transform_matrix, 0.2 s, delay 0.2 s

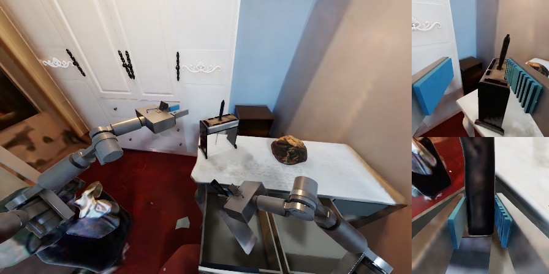R 343 -78 39, 50 53 -68, 73 -68 0, 26. L 583 111 319, 71 -70 -9, -70 -71 0, 55. Base. Camera 58 1 593, 77 0 -63, 0 -100 0
right matrix: 0.464 0.733 0.497 0.343 0.503 -0.680 0.533 -0.078 0.729 0.003 -0.684 0.039; gripper: 0.026
left matrix: 0.065 -0.702 0.709 0.583 -0.067 -0.712 -0.699 0.111 0.996 -0.002 -0.093 0.319; gripper: 0.055
base: 0.000 0.000 0.000

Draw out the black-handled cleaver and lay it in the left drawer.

right matrix: 0.494 0.739 0.459 0.341 0.546 -0.674 0.498 -0.079 0.677 0.004 -0.736 0.017; gripper: 0.000
